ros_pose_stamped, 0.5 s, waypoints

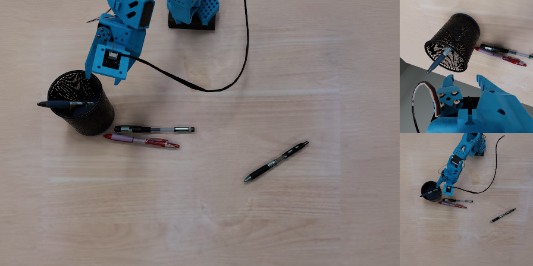R 222 -118 124, 61 -30 -73, 0 93 -37, 34. Camera 466 47 538, -36 -3 -93, -6 100 0
pose: {position: {x: 0.2217, y: -0.1183, z: 0.1238}, orientation: {x: -0.060, y: 0.929, z: -0.180, w: 0.317}}
gripper: {position: 0.0341}

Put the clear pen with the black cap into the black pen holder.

pose: {position: {x: 0.2278, y: -0.0578, z: 0.1038}, orientation: {x: -0.421, y: 0.877, z: -0.151, w: 0.175}}
gripper: {position: 0.0354}
